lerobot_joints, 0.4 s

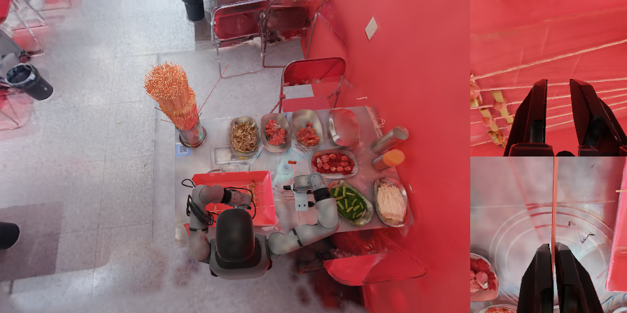R joints -108 -92 95 8 -6 -80 73, 207 -266 174, -7 -13 -99, 4 99 -13, 2. L joints -122 18 -117 -13 -13 3 -59, 184 -2 69, 2 17 -99, 11 98 17, 18. Camera 32 9 1161, 35 -1 -94, -5 -100 -1
{"right_j1.pos": -108.0, "right_j2.pos": -92.5, "right_j3.pos": 95.3, "right_j4.pos": 7.7, "right_j5.pos": -5.7, "right_j6.pos": -80.3, "right_j7.pos": 73.5, "right_grip.pos": 2, "left_j1.pos": -122.2, "left_j2.pos": 18.2, "left_j3.pos": -116.7, "left_j4.pos": -13.1, "left_j5.pos": -12.8, "left_j6.pos": 2.6, "left_j7.pos": -58.9, "left_grip.pos": 22}

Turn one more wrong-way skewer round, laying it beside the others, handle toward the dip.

{"right_j1.pos": -108.0, "right_j2.pos": -92.5, "right_j3.pos": 95.3, "right_j4.pos": 7.7, "right_j5.pos": -5.7, "right_j6.pos": -80.3, "right_j7.pos": 73.5, "right_grip.pos": 0, "left_j1.pos": -123.3, "left_j2.pos": 17.7, "left_j3.pos": -114.1, "left_j4.pos": -11.6, "left_j5.pos": 14.3, "left_j6.pos": -31.3, "left_j7.pos": -52.1, "left_grip.pos": 22}
